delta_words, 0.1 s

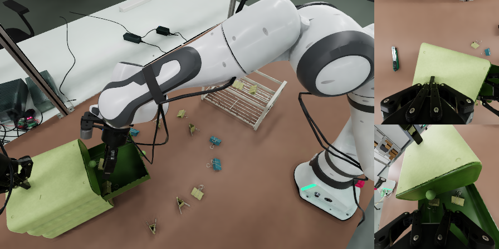R -262 630 246, -33 77 -55, -31 46 83, 53. L -437 546 173, 1 100 0, 72 -1 69, 0. Camera 780, 0 83 56, 100 0 0

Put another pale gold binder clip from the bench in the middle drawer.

R right 33 up 36 away 45 tipaway 2 cw 2 tipright 4 open 9 L down 8 tipaway 0 close 1
